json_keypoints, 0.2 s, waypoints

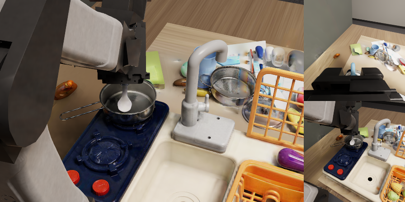R 341 78 69, 75 33 -58, 40 -92 -1, 12. Camera -210 -199 543, 70 29 -65, 38 -93 0
{"arm": {"points": [251.2, 38.6, 138.2, 334.6, 92.8, 69.0, 347.4, 63.0, 68.8]}}

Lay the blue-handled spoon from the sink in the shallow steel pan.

{"arm": {"points": [250.8, 33.8, 125.5, 337.0, 83.0, 57.3, 345.0, 64.7, 57.2]}}
